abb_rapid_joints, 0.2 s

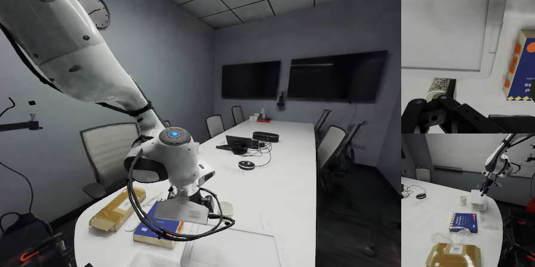R joints -60 22 29 -136 30 168 -86, 483 -267 229, 34 11 -93, -36 93 -2, 88. Camera 105 -544 649, 81 52 -26, 54 -84 -1
MoveAbsJ [-59.8,21.5,28.6,-136.4,30.3,168.0,-85.7], vmax, fine, tool0;
g_MoveTo 87.6;

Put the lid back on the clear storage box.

MoveAbsJ [-59.4,19.0,28.2,-138.4,30.5,166.7,-84.0], vmax, fine, tool0;
g_MoveTo 87.8;
